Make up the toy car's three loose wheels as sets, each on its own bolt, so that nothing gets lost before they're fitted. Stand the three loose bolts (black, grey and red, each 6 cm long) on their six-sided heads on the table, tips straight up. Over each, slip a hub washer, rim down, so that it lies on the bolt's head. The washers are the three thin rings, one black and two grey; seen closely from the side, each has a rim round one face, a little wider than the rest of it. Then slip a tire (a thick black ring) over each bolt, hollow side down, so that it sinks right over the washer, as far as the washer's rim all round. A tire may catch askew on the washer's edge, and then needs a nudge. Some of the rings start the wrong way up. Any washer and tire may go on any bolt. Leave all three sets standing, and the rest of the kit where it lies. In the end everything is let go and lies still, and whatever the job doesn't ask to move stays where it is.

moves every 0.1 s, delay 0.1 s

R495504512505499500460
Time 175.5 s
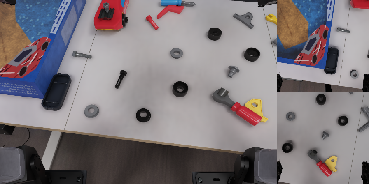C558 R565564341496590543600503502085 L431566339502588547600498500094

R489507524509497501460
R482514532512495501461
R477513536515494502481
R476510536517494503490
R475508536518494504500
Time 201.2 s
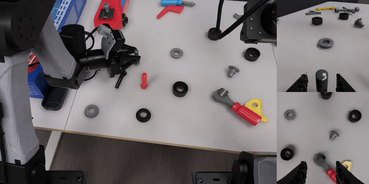C558 R557584339499587549600504496036 L499630363594517531532499405035

L492499498498499500500
L485493495496499501500
L478488491493494503500
L473486486489491504500
L478496480484486506500
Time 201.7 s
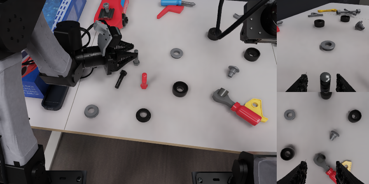C558 R557584339499587549600504496036 L495623362593517534534499406035

L482511479480483509500
L484522478477479510500
L484525478475477511500
L483524477476475511500
L481523478477474512500
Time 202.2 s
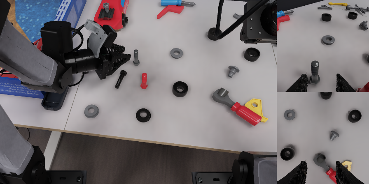C558 R557584339499587549600504496036 L491621354582532547553490416035

L478524478478472512500
L476526477479471513500
L474527475481469514500
L472527475482468514500
L470526475485467514500
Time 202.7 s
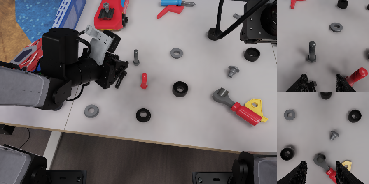C558 R557584339499587549600504496036 L488621345563547562574487434035

L467525477488467514500
L468525482490472512500
L471522485493475511500
L474520487495477510500
L479516486497480509500
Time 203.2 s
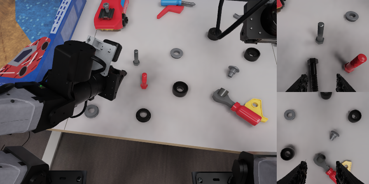C558 R557584339499587549600504496036 L486622338542556571588492454035

L480517491498484508500
L481519497497487507500
L483521499497491506500
L488523499496494505500
L491520499497495504500
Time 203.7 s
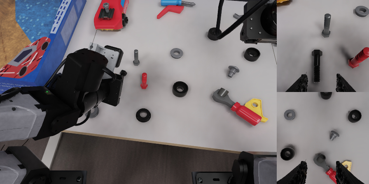C558 R557584339499587549600504496036 L484626336533560573592497461035

L492514500499496503500
L492509500500496502500
L492508500500496501500
L492508499500496502500
L491508499500496502500
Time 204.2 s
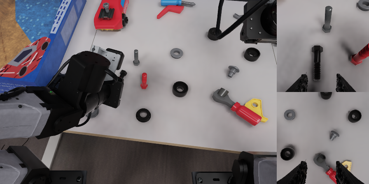C558 R557584339499587549600504496036 L484627336532560573592497462035

L492507500500496502500
L495504501500497501500
L498501501
hold
hold
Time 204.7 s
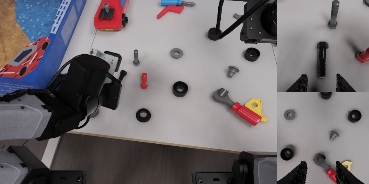C558 R557584339499587549600504496036 L482628336529561574594498465035

hold
hold
L503503506501501499500
L506505512503501497500
L507511516503501497500
L507511516503502497500
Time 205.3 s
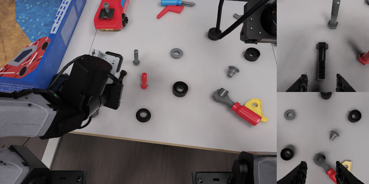C558 R557584339499587549600504496036 L483633338528561574594498466035

L507504514503503497500
L508501512503503497500
L508501510503504498500
L507504509502504499500
L506504508501503499500
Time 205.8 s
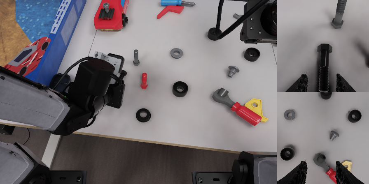C558 R557584339499587549600504496036 L483637341527560575594498467035

L505500507501503499500
L505500506501503499500
L504501506500503500500
L504504505499503500500
L504502505500503500500
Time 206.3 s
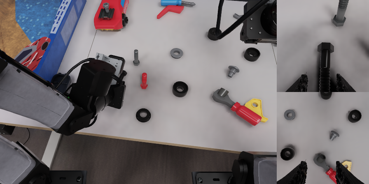C558 R557584339499587549600504496036 L483639342527561575594499467035

L505499505500504499500
L505498504500504500500
L505498504500504500500
L505498504500503500500
L505498504500503500500
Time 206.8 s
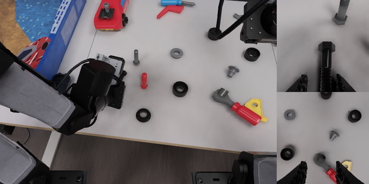C558 R557584339499587549600504496036 L483639342527561575594499467035

L505498504
L504498503
L502499502
hold
hold
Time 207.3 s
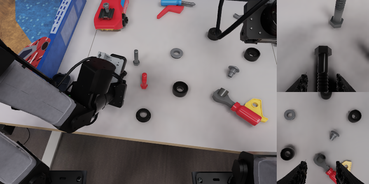C558 R557584339499587549600504496036 L484639343529561574593498464035

hold
hold
R494505508501499500526 L500500500500500500464
R488509516502497500526 L500501500500500500464
R481518525502495500513 L500501500500500500487
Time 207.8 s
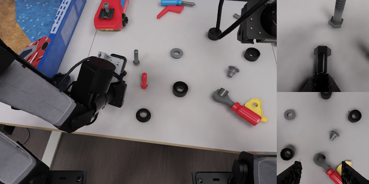C558 R555584341498587549600504498061 L485639343529561574593498464011

R476525530502494500500 L500500500500500500489
R478528528501495500500 L499500500500500500489
R478530527501495500500 L497498496497499501489
R478530528501495500500 L495496493494499502490
R477530527501495499500 L494495491493498503490
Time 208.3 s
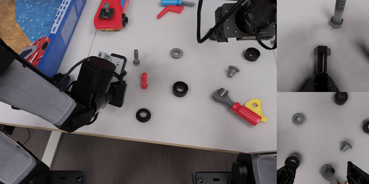C558 R547593350493588547600504507061 L484638343529562573593499464011

R476532528500494499500 L495492489489496500490
R475533528500494499500 L496493488486493498490
R477532526500495500500 L497494486484491496490
R475532525500494500500 L496497485482490495490
R474532525500493500500 L494500484481489495490
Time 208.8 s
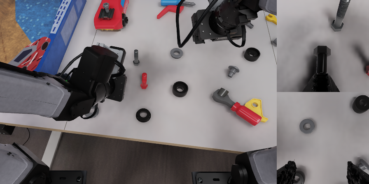C558 R539605359490589544599504515061 L484633342526569568595493471011

R474531524500493500500 L494500485482489495490
R473531525500493500500 L495499485481489495490
R472528527501492500500 L495497485480488494490
R475519525502493500500 L496497486483489495490
R481516519503495501500 L496498485481489495490
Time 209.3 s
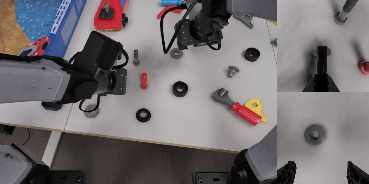C558 R531619367489592538598503521061 L485631340524579556597482484011

R487515512502497501500 L495499483479488495490
R490511508502497501500 L495499483477486494490
R491510504 L496501481475485494490
R491506502 L495505478472485494490
R491505501 L494506476471486495490
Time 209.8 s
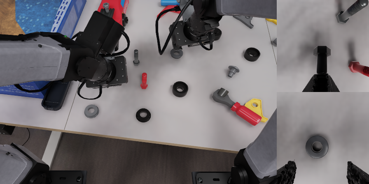C558 R530621370488591540597503522061 L486627338524587542596472502011

R492506500 L494505476471486495490
R492506499 L495504475472486495490
R493506498 L496503474471486495490
R495505498 L496501474471486494490
R498504497 L496501474471486494490
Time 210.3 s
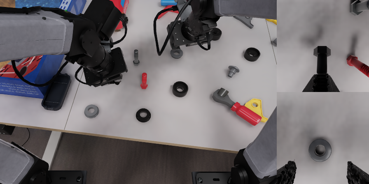C558 R528621371487590540597503524061 L486626336527594521591468526011

R500504497 L497500473471486494490
R501504496 L498500472470486495490
R501504497 L498499472470486495490
R500502497 L497497472469486495490
R500501499 L497496472469486494490
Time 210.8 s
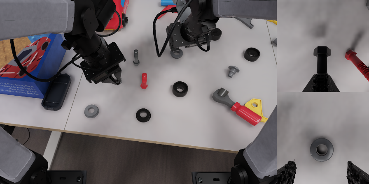C558 R528622370486591540597504525061 L486624334535594499581470550011

L498496471469486494490
L499495470469486494490
L500495470468486494490
L500493471468486494490
L500493471468486494490
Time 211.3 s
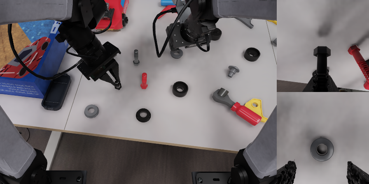C558 R528622370486591539597504525061 L486624333543588483571478567011

L500493471468486494490
L500496472470487494490
L500499474471488495490
L501498476477491497490
L501498478481494499490
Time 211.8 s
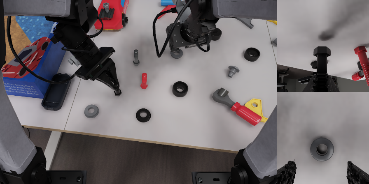C558 R528622370486591539597504525061 L486625331553580470560490579011

L501498479485496500490
L499501479486497501490
L498504479487497501490
L498503480487498501490
L498502480488498501490
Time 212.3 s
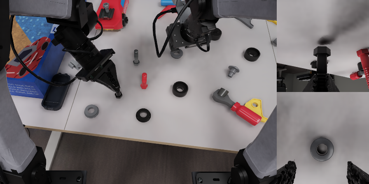C558 R528622370486591539597504525061 L486626331554578469559492580011

L499501480488498501490
L499500481489498501490
L499500481489498501490
L499500481489498501490
L499500481489498501490
L498499482490498501490
